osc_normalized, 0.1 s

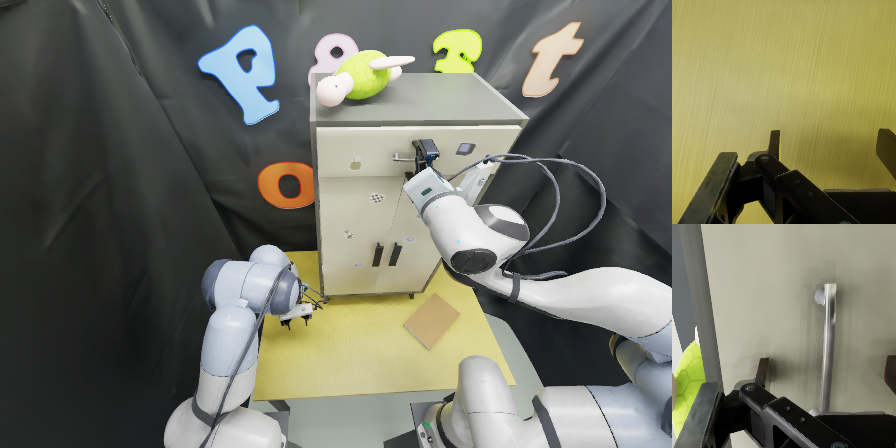R 515 -168 943, 100 3 -5, -5 0 -100, 88. L 405 205 136, -36 -7 -93, -20 98 0, 74. Camera -55 67 1309, 68 -4 -73, -6 -100 1

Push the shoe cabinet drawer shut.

[0.010, 0.000, 0.001, 0.000, 0.000, 0.000, -0.99, 0.000, 0.000, 0.000, 0.000, 0.000, 0.000, -0.68]
